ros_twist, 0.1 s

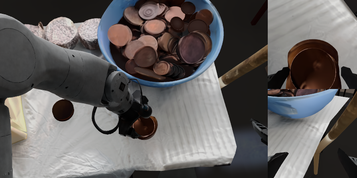R 251 -400 161, 73 32 -60, 39 -92 -2, 82. L 295 -61 45, -20 -38 -90, -89 46 0, 81. Camera 98 -4 812, 39 -5 -92, -13 -99 0

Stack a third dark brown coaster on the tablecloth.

right_twist: {linear: {x: 0.000, y: 0.000, z: 0.000}, angular: {x: 0.00, y: 0.00, z: 0.00}}
right_gripper: {position: 0.082}
left_twist: {linear: {x: -0.006, y: -0.006, z: -0.021}, angular: {x: 0.00, y: 0.00, z: 0.00}}
left_gripper: {position: 0.082}
